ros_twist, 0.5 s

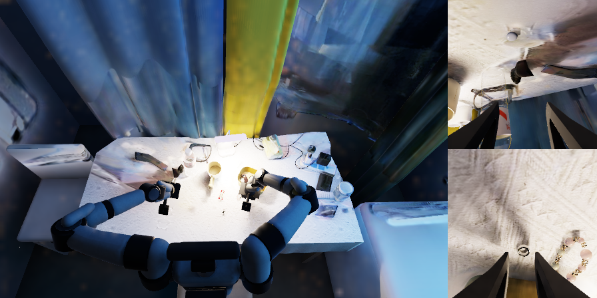R 381 -191 25, -1 0 -100, 28 96 0, 24. L 378 192 170, 52 8 -85, 13 98 17, 44. Camera -138 -41 1267, 55 -2 -83, -2 -100 1

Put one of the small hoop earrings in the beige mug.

right_twist: {linear: {x: -0.003, y: -0.002, z: -0.021}, angular: {x: -0.01, y: 0.01, z: 0.00}}
right_gripper: {position: 0.004}
left_twist: {linear: {x: 0.000, y: 0.000, z: 0.000}, angular: {x: 0.00, y: 0.00, z: 0.00}}
left_gripper: {position: 0.045}
